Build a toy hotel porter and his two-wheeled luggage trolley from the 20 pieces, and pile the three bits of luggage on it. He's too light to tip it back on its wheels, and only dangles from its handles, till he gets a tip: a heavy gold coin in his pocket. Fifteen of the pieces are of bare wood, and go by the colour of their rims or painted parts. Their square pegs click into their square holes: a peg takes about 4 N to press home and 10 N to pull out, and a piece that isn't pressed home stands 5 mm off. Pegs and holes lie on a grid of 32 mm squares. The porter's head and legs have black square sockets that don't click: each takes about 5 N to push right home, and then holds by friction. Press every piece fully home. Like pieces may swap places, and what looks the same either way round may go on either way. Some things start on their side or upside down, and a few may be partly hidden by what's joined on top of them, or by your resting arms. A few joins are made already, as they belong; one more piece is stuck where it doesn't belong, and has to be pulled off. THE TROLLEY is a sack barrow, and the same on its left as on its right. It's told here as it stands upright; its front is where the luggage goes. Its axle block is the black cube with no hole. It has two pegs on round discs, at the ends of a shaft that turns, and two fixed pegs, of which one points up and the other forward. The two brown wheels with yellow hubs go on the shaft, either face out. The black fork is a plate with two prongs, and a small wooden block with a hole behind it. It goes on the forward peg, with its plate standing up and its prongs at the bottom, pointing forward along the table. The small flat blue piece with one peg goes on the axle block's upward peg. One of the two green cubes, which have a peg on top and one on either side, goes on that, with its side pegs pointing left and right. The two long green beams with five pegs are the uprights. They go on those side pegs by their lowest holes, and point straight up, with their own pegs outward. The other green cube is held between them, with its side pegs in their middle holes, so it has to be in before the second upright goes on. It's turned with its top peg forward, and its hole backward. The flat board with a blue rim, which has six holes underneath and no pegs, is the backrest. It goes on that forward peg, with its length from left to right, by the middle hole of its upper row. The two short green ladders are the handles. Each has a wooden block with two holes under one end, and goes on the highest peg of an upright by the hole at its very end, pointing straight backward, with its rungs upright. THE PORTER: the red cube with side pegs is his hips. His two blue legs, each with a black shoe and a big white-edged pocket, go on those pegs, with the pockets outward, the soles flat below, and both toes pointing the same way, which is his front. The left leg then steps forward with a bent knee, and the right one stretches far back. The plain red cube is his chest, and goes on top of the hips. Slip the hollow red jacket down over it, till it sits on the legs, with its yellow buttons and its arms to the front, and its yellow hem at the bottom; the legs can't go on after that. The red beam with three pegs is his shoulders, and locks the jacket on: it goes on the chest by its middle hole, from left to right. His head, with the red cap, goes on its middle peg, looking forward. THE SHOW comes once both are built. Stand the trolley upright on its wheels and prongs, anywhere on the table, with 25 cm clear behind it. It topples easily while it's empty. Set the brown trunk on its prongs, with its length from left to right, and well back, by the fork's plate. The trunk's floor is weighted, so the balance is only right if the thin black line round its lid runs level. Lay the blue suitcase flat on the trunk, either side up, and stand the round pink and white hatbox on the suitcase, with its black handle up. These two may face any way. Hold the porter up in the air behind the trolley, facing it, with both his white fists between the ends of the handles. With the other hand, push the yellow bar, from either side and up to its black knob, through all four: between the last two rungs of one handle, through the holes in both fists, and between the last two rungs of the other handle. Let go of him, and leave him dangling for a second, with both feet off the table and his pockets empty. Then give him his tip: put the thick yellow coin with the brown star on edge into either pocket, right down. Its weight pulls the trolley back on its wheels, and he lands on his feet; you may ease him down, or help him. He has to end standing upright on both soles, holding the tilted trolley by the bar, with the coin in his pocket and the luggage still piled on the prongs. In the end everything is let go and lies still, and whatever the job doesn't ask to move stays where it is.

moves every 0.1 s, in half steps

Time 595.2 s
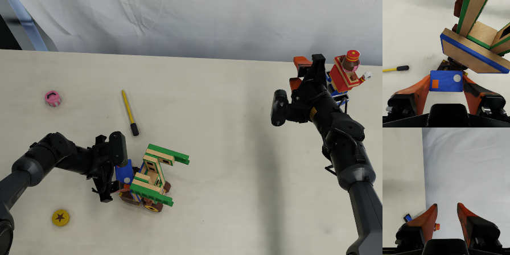C562 R559671376483534592496406534047 L459723334551585511517503401068

L501508490
L501508490
L501506490
L500506492
L500506492
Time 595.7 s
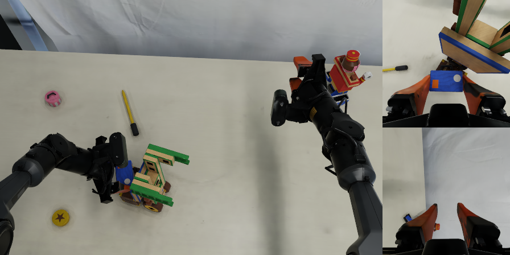C562 R559671376483534592496406534047 L459723333551585511517502401068

L500504496
hold
hold
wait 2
L504504498500500498490
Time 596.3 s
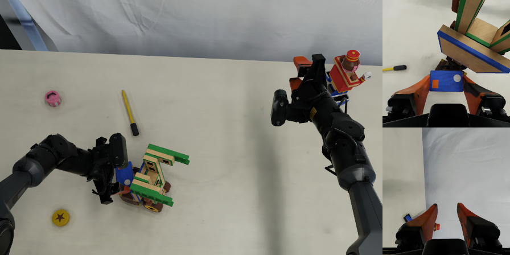C562 R559671376483534592496406534047 L459724333551585510517502401068

L506510496
L508514496500502496490
L506512500
L504512500
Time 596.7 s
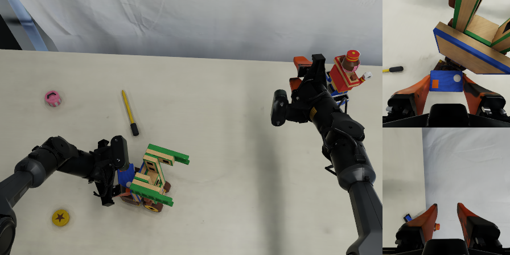C562 R559671376483534592496406534047 L460725332553584509516500401068

L504512500
L504512500
L504510502
L502506502
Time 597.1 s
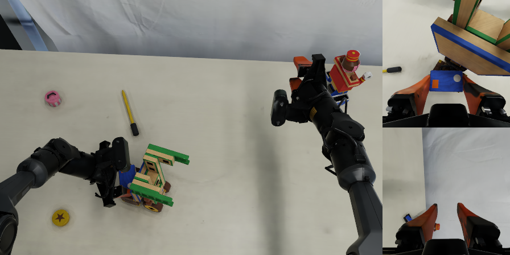C562 R559671376483534592496406534047 L461727332553584509516501401068

L500504502
L500502500500500500516
L500502500500500500516
L500504500500500500513
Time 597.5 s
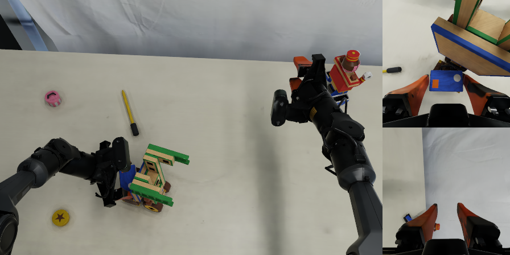C562 R559671376483534592496406534047 L461727332554584509516501401081

hold
hold
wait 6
L488482499
L476466497
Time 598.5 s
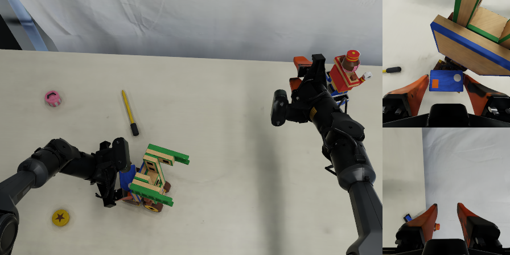C562 R559671376483534592496406534047 L460727332553584509516501401082

L458440508502494502500
L445418521504488504500
L446422545506480506500
L453436563508472508500
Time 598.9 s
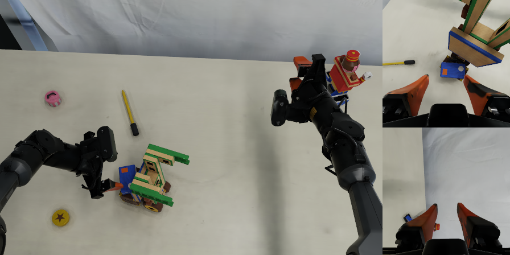C562 R559671376483534592496406534047 L453718337551585515524503403082

L461452566508470508500
L458456570508468506500
L452458579510464507500
L454462575508466506500
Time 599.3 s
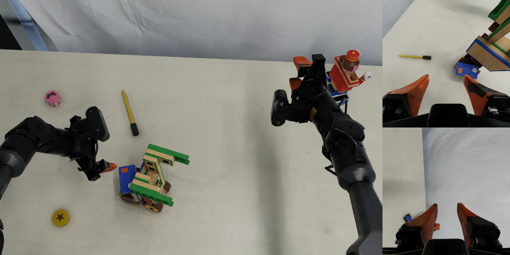C562 R559671376483534592496406534047 L448712347545586525539506408082

L450470575506462506500
L446476575504460506500
L451480567504464506500
L448480569504464504500
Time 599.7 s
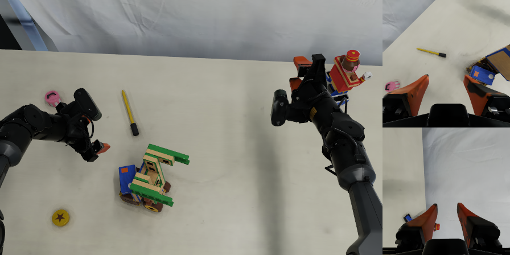C562 R559671376483534592496406534047 L441709357537587534556508418082

L442482573504460504500
L447484563506466502500
L443486563506462502500
L440488567506460502500
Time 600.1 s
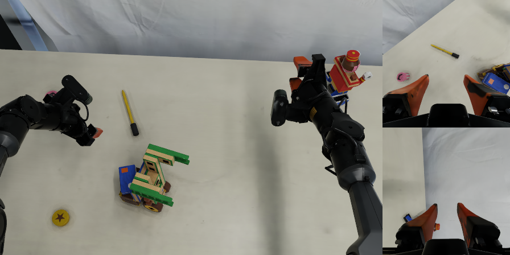C562 R559671376483534592496406534047 L434709367529587540571509430082

L447488559504466502500
L441488561506464500500
L435490566506460500500
L443490557506464500500
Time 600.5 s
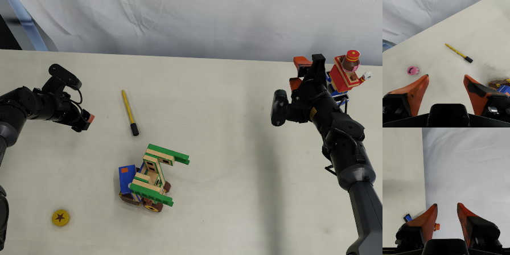C562 R559671376483534592496406534047 L426710375521587545583509445082

L439494559506462500500
L433498562506460500500
L441496553506466500500
L437504553506464498478
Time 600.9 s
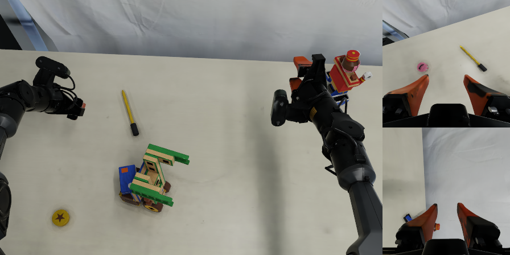C562 R559671376483534592496406534047 L417712383513587548592508462077

L433510554506462498478
L441508549506466498488
L436518545506466498500
L434526546504466498500
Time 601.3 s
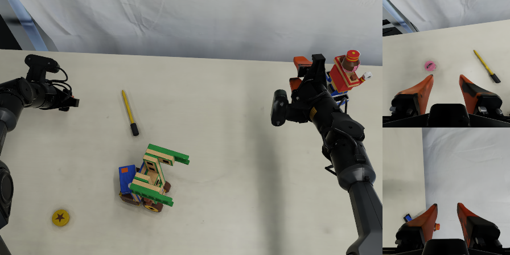C562 R559671376483534592496406534047 L409718389506587549598505479060

L436528543504466498500
L442528537504470498500
L450524531504474500500
L457520526504478500500
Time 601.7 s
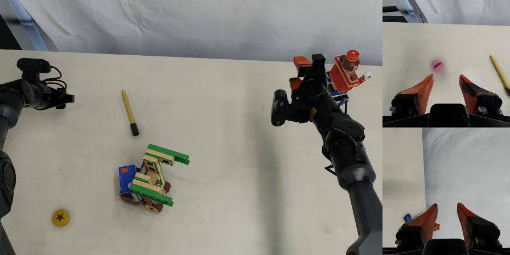C562 R559671376483534592496406534047 L402726393500588547600503495060

L463514524504482500500
L467506522504486502500
L473500521506490502500
L477496521506492502500
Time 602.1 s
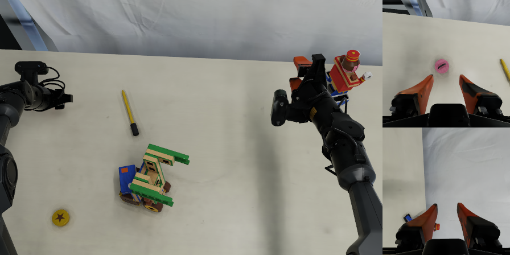C562 R559671376483534592496406534047 L399730394497589546600502502060

L479496521506494504500
L481496521506496504500
L483496521506496504500
L483496521508496502500
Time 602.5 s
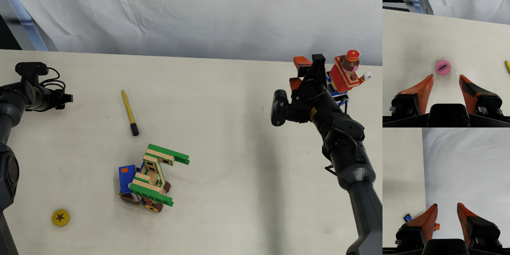C562 R559671376483534592496406534047 L398733396497589545600502503060

L483490519508496502500
L485486517508498504500
L487480515506498504500
L487480515506498504500
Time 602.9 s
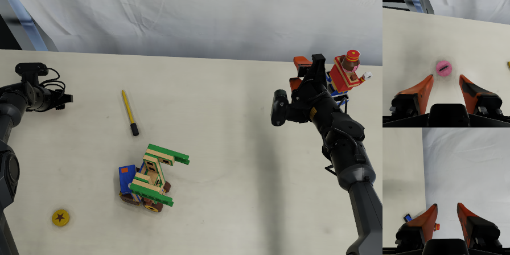C562 R559671376483534592496406534047 L397734396496589546600502504060

L489480513506498502500
L489482511506498502500
L490486509
L492488506
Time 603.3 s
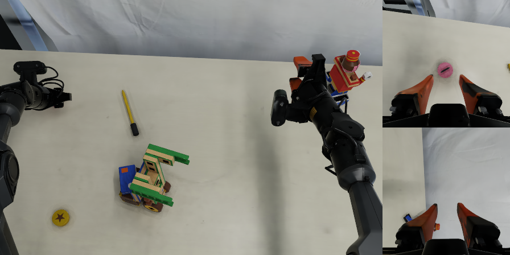C562 R559671376483534592496406534047 L396733397496588547600502505060

L496490506
L498492504
L498494502
L500496502
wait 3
L502506508500500502500
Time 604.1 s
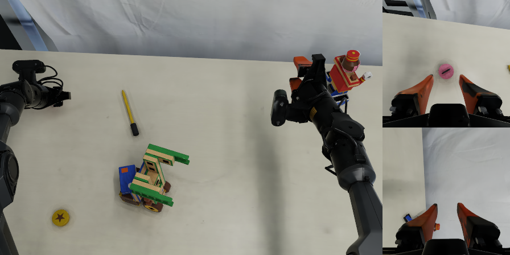C562 R559671376483534592496406534047 L396732398495588548600503505060

L503514514
L503524518500500504500
L503536514
L505538510
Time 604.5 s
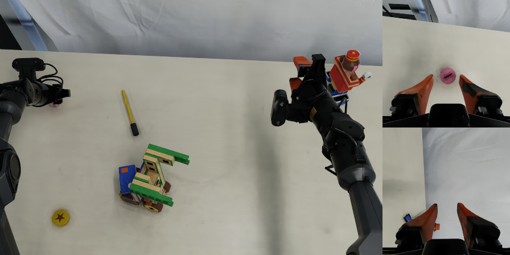C562 R559671376483534592496406534047 L395734401493587549600504506060

L506534508
L506530508
L507528510
L508528508
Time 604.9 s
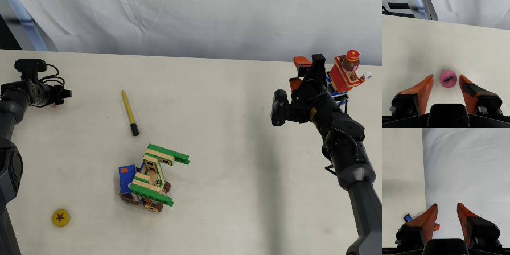C562 R559671376483534592496406534047 L394736402493587549600505506060

L508526506
L508522502
L508518500
L508516500
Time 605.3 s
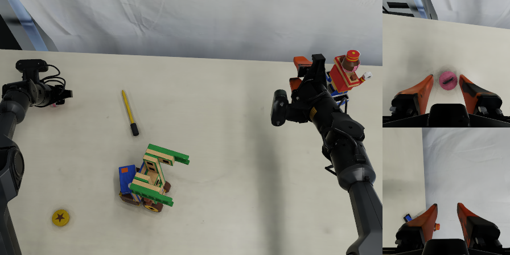C562 R559671376483534592496406534047 L394738403493587549600505506060

L508516500
L508516500
L506512498498500500460
L504508498498500500460
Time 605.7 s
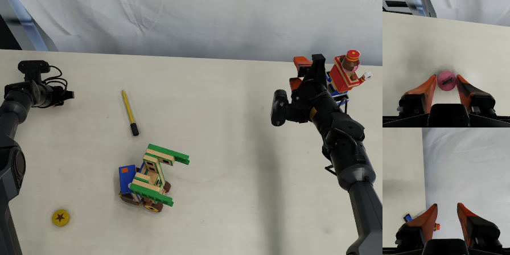C562 R559671376483534592496406534047 L395739403493587548600505506043

L502502500500500500460
L502504498500500500460
L500502498500500500460
L500502498498500500460
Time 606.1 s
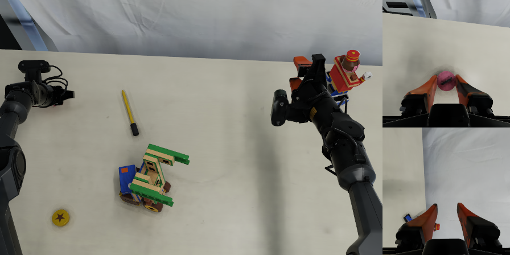C562 R559671376483534592496406534047 L395739403493587549600505506041

L500504496
L500504496
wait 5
L500482498
L502464496
L516430493502510502490
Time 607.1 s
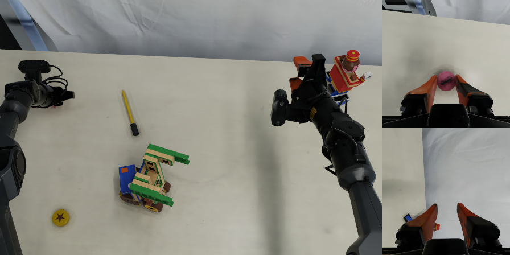C562 R559671376483534592496406534047 L396738402493588546600505505041

L532396492506518504490
L555372487512530505490
L575370476512540505490
L588388461510546505490
